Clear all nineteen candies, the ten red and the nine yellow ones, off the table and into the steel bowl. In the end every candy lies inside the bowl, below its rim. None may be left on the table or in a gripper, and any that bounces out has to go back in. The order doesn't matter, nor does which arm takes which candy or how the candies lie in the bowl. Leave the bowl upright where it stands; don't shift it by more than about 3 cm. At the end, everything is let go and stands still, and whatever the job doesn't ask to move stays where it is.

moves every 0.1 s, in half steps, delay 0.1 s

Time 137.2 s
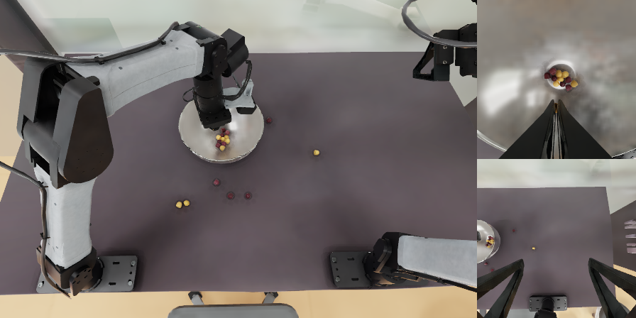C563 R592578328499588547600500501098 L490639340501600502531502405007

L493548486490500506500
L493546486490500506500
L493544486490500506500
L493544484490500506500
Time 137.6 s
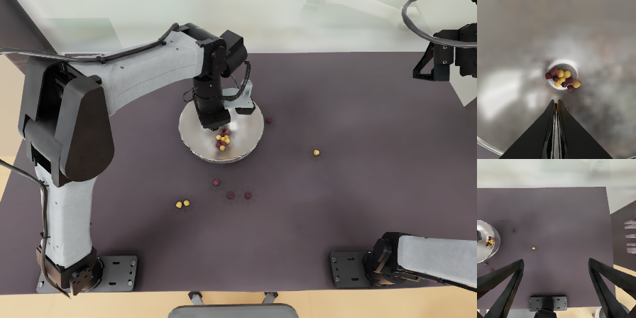C563 R592578328499588547600500501098 L490641340501600502531502405007

L493536486490500506500
L498520491495500503500
L501508496
hold
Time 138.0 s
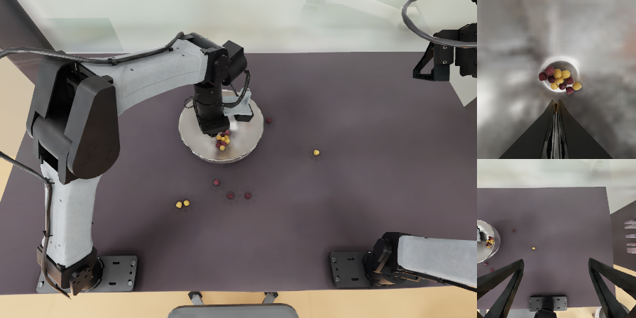C563 R592578328499588547600500501098 L489645339499600499531499405007

hold
hold
hold
L502496500500500500523
L500494500500500500523
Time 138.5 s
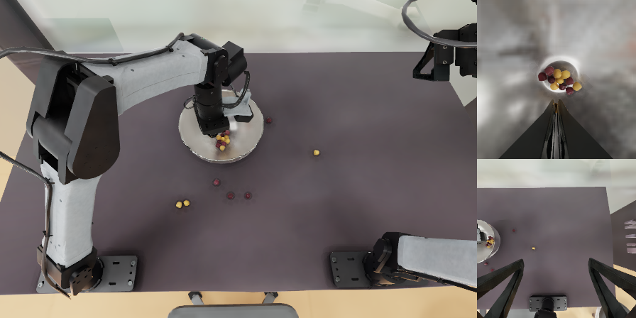C563 R592578328499588547600500501098 L489645339498600498531499405018

L496462474500500500510
L491432449
L488398429
L495372427508500494500
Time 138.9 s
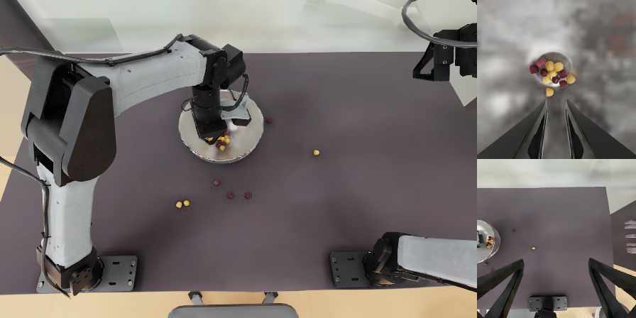C563 R592578328499588547600500501098 L486641332496600495531496405029

L495368427510498492500
L491378424507496496500
L483412422505496497500
L479440423505496495500
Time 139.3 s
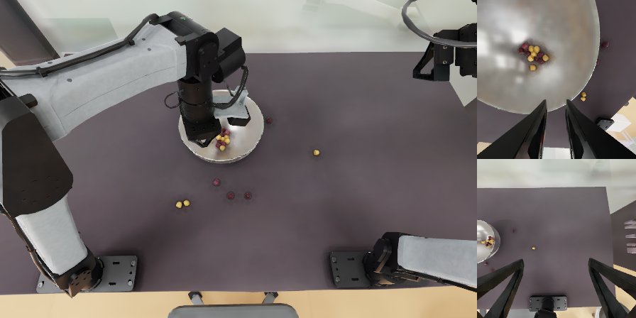C563 R592578328499588547600500501098 L485622320497600498529499404029

L477460433503496497500
L473494440
L472526446
L469544448
